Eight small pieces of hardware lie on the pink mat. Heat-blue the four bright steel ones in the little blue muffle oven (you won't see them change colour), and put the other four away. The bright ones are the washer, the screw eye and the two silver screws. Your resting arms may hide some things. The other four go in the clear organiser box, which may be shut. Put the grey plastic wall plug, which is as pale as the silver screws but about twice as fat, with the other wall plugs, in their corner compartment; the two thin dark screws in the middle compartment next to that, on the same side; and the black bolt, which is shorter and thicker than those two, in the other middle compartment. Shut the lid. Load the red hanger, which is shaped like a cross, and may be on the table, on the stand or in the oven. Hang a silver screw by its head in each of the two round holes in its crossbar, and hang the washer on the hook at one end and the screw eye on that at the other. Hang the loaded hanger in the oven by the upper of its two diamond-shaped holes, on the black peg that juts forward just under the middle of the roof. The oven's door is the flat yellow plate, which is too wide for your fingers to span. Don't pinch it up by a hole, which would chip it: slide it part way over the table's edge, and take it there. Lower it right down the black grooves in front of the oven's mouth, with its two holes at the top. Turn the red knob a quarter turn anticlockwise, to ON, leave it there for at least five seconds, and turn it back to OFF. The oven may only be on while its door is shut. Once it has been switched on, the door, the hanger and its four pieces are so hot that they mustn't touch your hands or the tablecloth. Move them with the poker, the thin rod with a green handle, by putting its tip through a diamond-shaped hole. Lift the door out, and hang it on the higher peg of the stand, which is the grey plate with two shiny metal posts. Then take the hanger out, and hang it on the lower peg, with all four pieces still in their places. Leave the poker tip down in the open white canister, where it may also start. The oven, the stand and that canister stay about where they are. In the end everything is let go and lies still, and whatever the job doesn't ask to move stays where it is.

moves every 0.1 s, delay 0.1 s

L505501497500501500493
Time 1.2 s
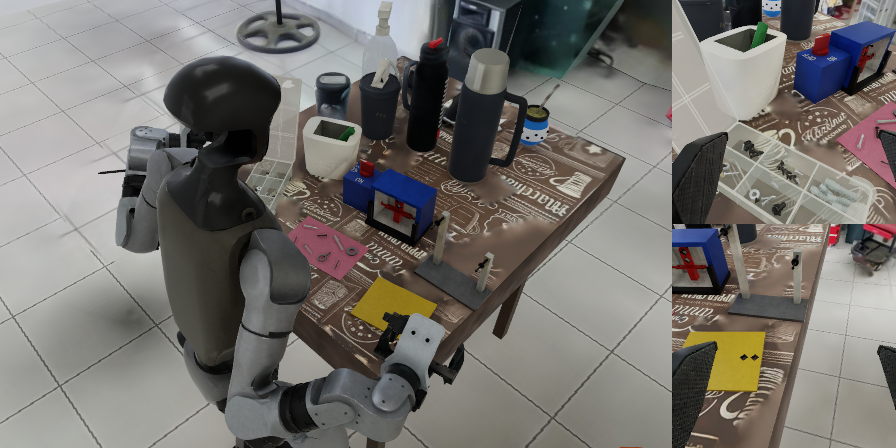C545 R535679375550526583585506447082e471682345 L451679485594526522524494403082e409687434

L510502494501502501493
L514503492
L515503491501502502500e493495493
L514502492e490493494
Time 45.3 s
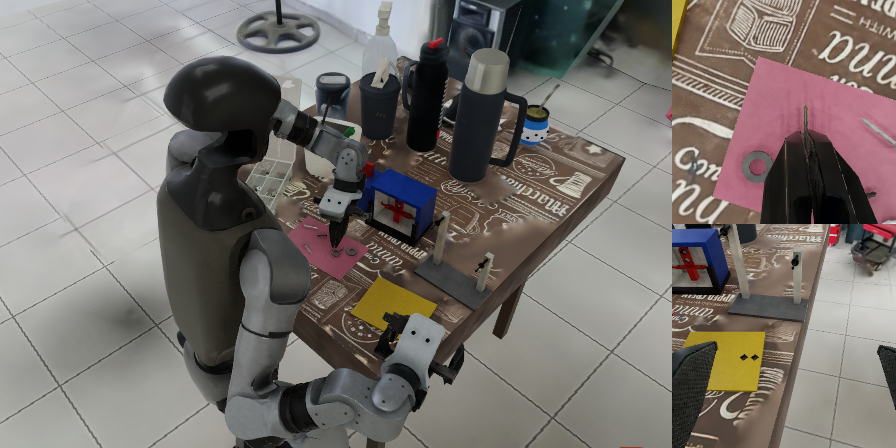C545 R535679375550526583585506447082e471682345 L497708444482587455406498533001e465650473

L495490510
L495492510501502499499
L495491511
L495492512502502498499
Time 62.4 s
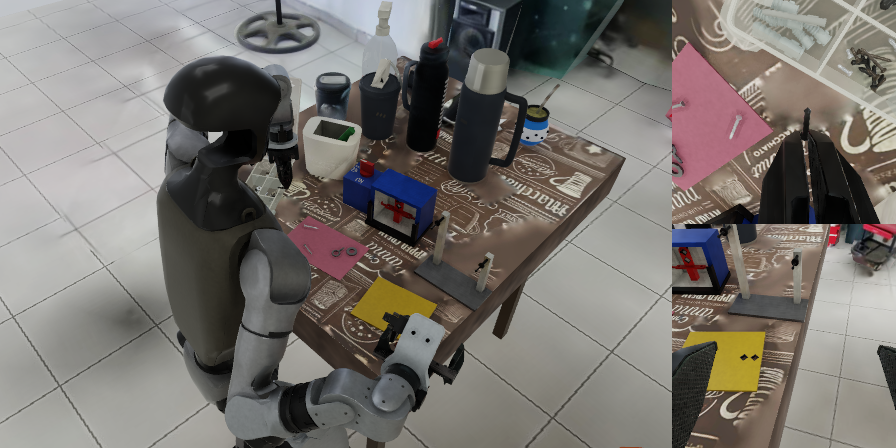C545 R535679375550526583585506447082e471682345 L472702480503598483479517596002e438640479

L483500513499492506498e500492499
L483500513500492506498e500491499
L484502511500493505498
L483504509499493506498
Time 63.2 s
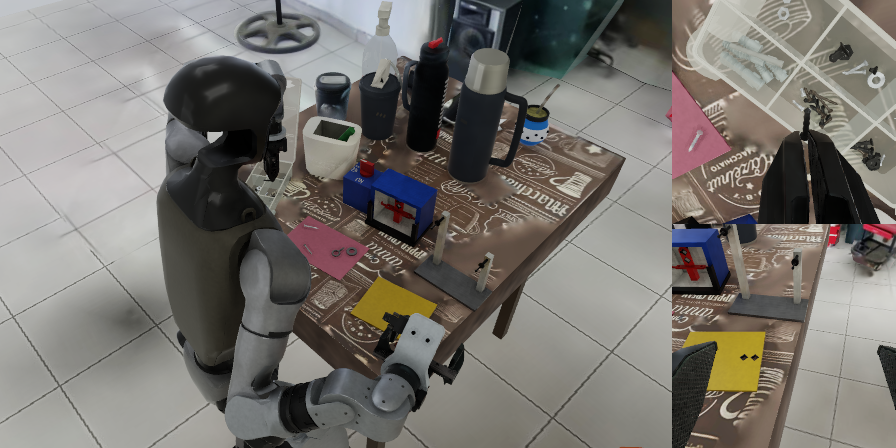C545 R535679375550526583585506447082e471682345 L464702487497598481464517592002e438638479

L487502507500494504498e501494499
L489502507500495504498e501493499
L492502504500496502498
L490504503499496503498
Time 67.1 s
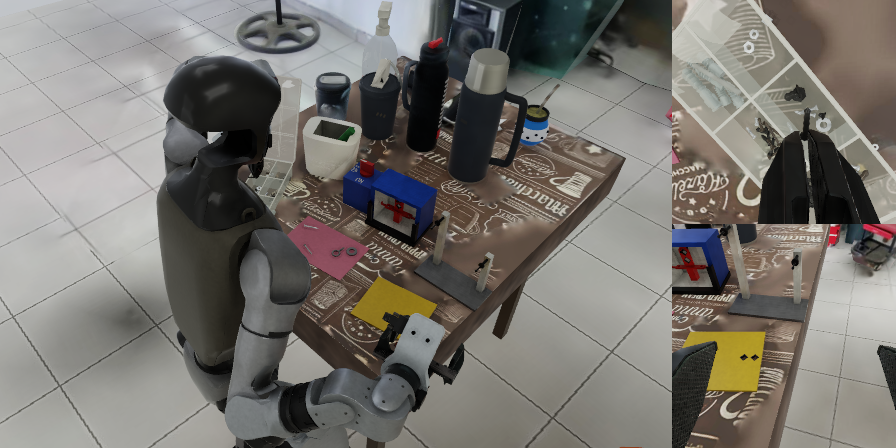C545 R535679375550526583585506447082e471682345 L454704492492597478446515583002e438637479

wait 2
L501506499
L501512499
L502516499
L504515499
L504514499
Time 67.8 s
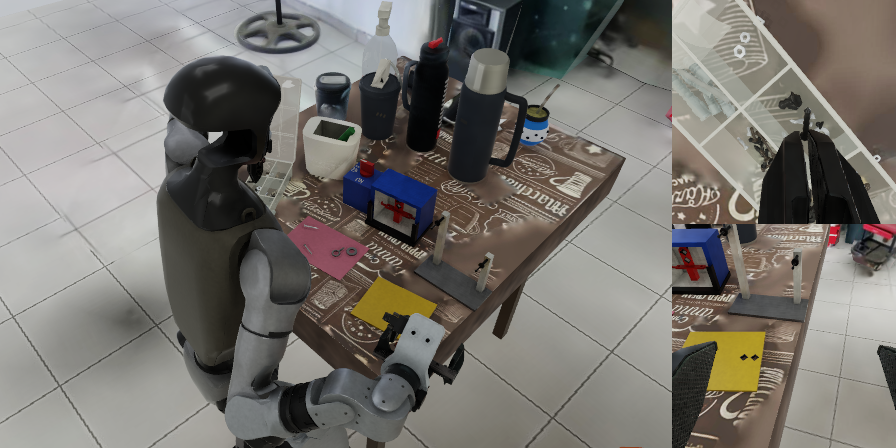C545 R535679375550526583585506447082e471682345 L454708491490597478446513583002e439638479

L503509499
L503504500500499498514
L502501500500499499509
L501501499500499499505
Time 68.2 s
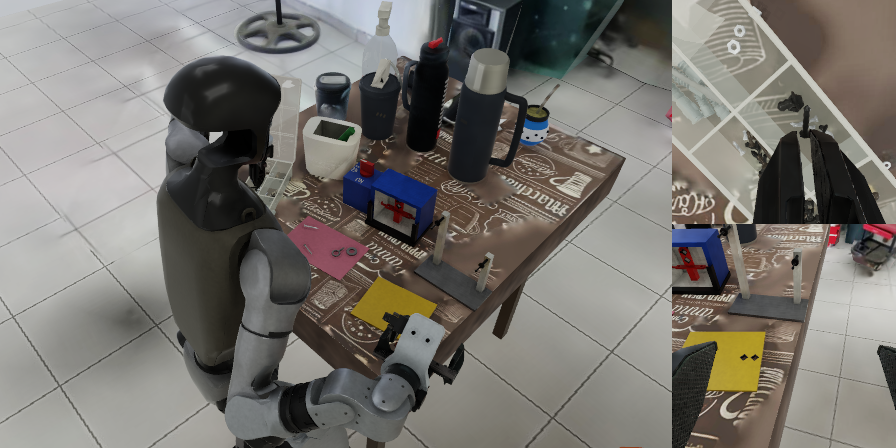C545 R535679375550526583585506447082e471682345 L455711491491597478446514583008e440640479

hold
L501501498
hold
L500493499
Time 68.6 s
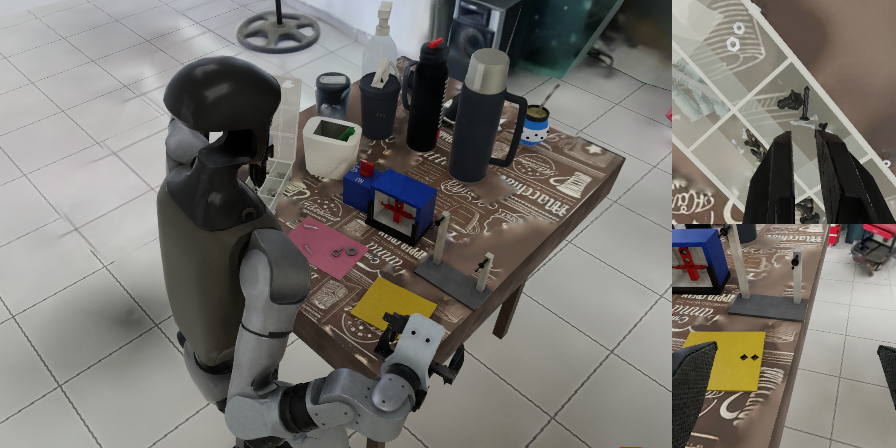C545 R535679375550526583585506447082e471682345 L455711492491597479446513583011e439639479

L500484499
L500478498
L498478498
L497482498
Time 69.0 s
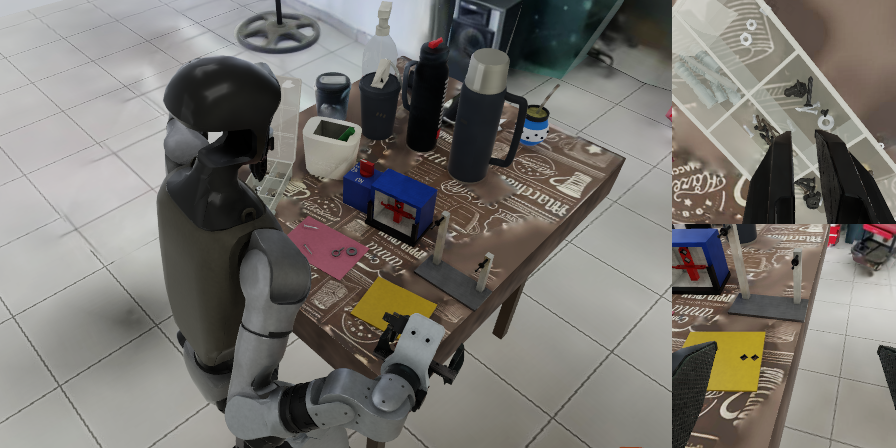C545 R535679375550526583585506447082e471682345 L456705492493597479446514583011e439637479

L497486498
L497493498
L498497498e502495499
Le503496499
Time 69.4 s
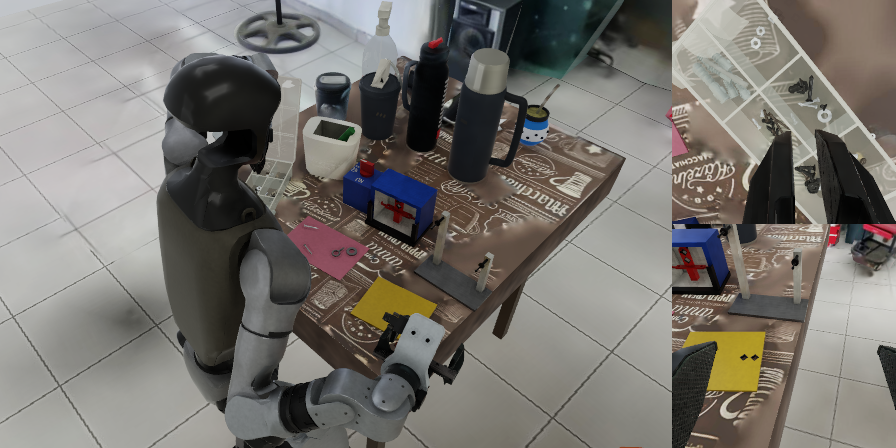C545 R535679375550526583585506447082e471682345 L455701492492597479446514583011e438635478

hold
L500502497
L501501498
L502501498
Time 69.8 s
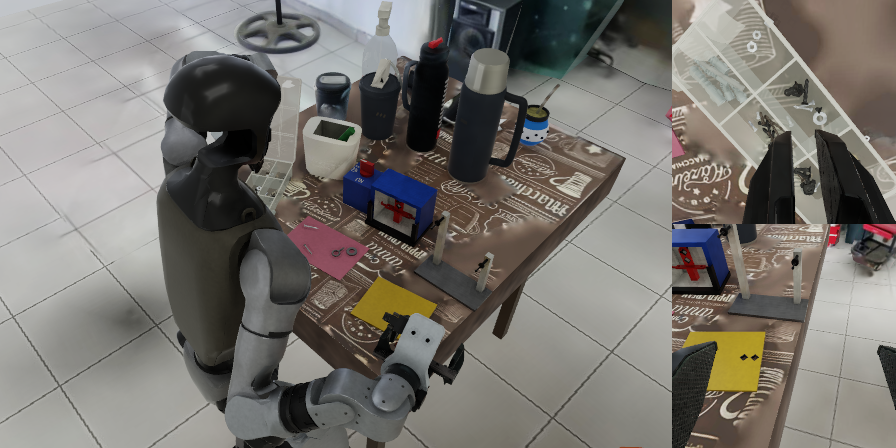C545 R535679375550526583585506447082e471682345 L454701492492597479445513583011e438634478

L501500499
hold
hold
hold
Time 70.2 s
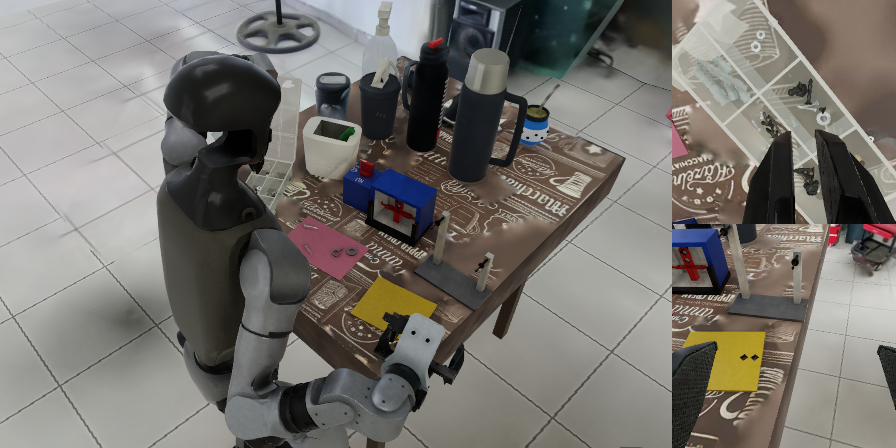C545 R535679375550526583585506447082e471682345 L455701491492597478445514582011e438634478

hold
Le495513503
Le491525504
L502497502
L509492506503501497500
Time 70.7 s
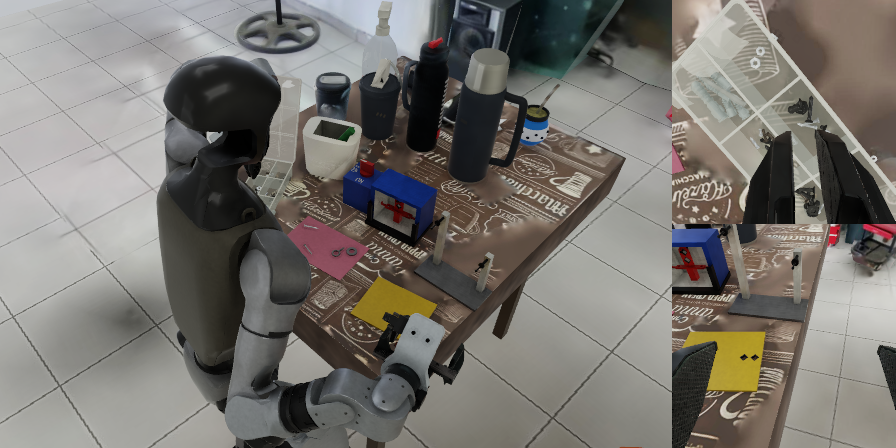C545 R535679375550526583585506447082e471682345 L453703490489596476445515582011e436639479

L507493504502501497500
L501498501
hold
hold
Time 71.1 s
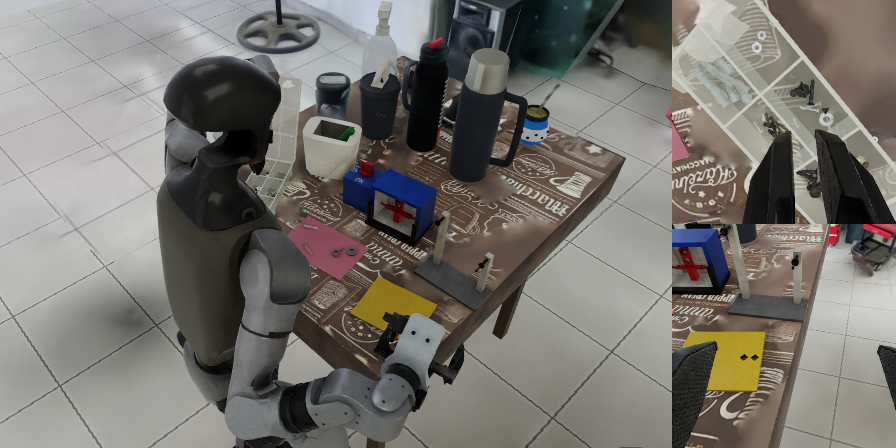C545 R535679375550526583585506447082e471682345 L455701491492597478446515583011e436640479

hold
L511492502502500495500
L521486504504500491500
L524486503504500489500
L519489502503500491500
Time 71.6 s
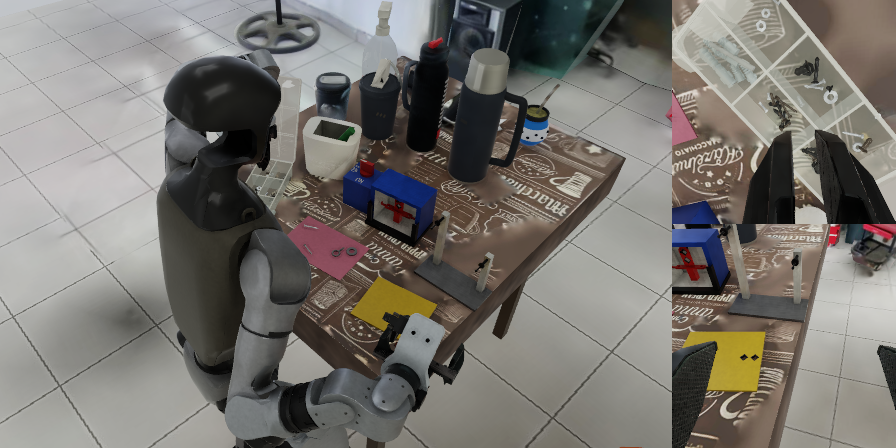C545 R535679375550526583585506447082e471682345 L459698492497598481448515584011e436639479

L517491502503500492500
L518491503503500492500
L518491502503500492500e501489498
L517490502503500492500e501488497
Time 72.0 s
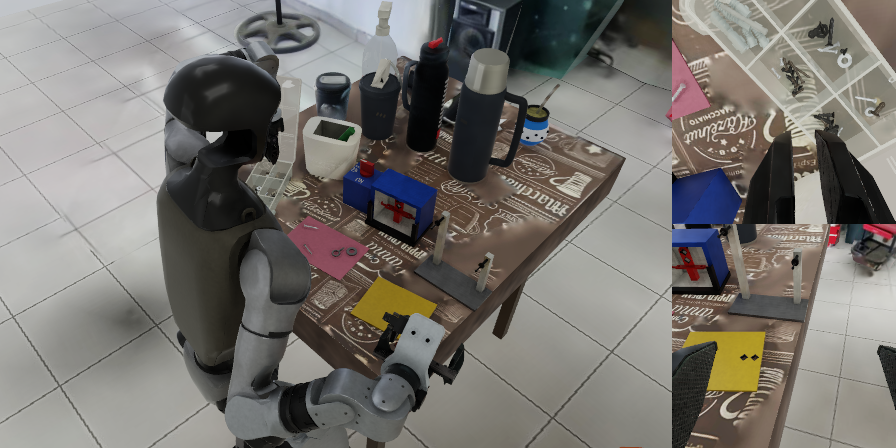C545 R535679375550526583585506447082e471682345 L465695493506599486450516585011e436638479

L511495500501500495500
L508500500500500496500
L513496502502500494500
L517493503503500492500
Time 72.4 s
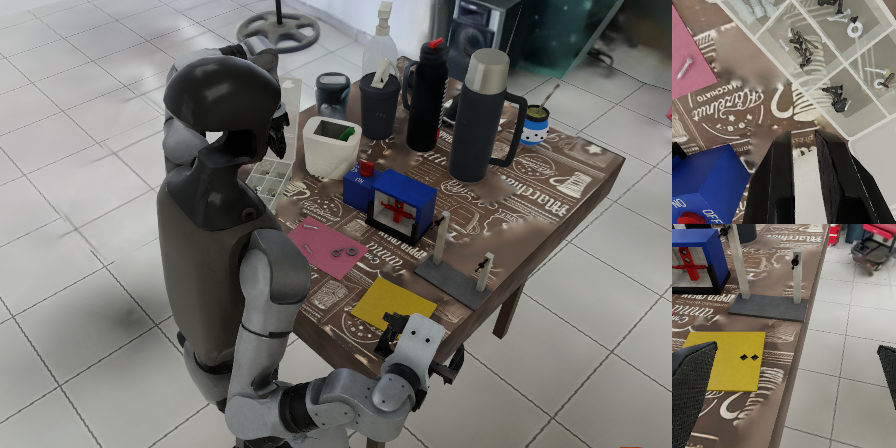C545 R535679375550526583585506447082e471682345 L469693494512599488451516586011e436635478

L519491503503500491500
L519491503504499491500
L516493502503499492500
L517492502502499492500e499493498
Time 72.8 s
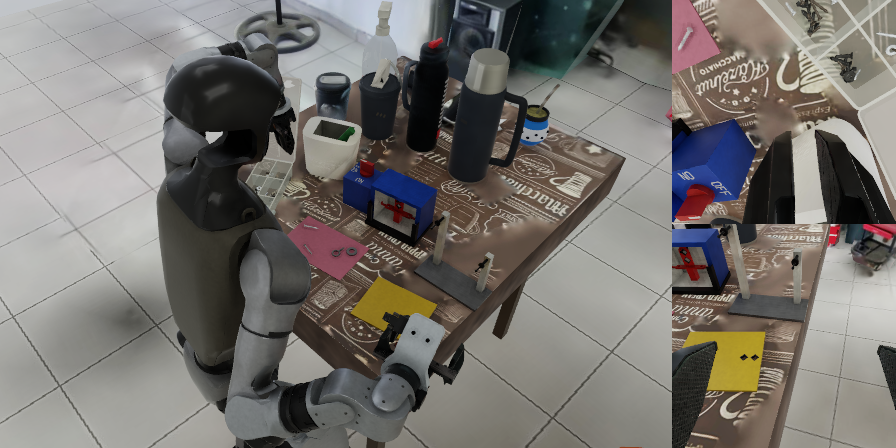C545 R535679375550526583585506447082e471682345 L474691495520598493452516586011e436634478

L518491502503500491500e500492498
L516493503503499492500
L515496501502498493500
L517492503502498492500
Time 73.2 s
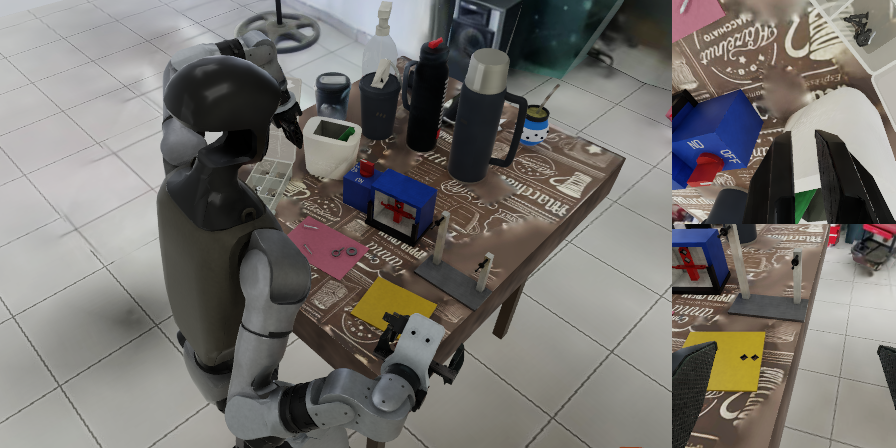C545 R535679375550526583585506447082e471682345 L479688497529596497453517586011e435632477

L516492502502499492500
L525484505504497487500
L534477508506495482500
L540472510506492479500
